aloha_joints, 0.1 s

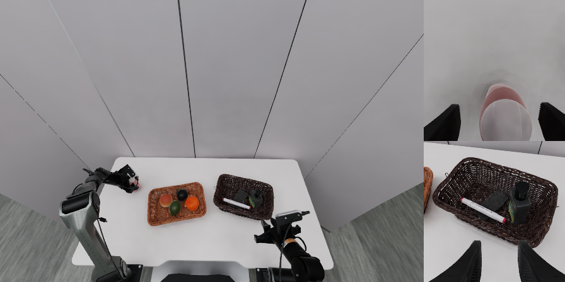R joints -3 23 -31 13 53 -16, 165 -266 272, 74 17 -65, 22 -98 -1, 32. L joints 24 122 -77 -35 47 91, 426 395 69, 31 -31 -90, -69 -72 1, 71. Camera -64 -50 1000, 66 0 -75, 1 -100 1
[0.417, 2.130, -1.352, -0.617, 0.817, 1.593, 0.71, -0.052, 0.394, -0.549, 0.230, 0.927, -0.286, 0.32]

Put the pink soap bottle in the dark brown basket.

[0.411, 2.130, -1.338, -0.621, 0.794, 1.601, 0.72, -0.052, 0.394, -0.549, 0.230, 0.927, -0.286, 0.33]
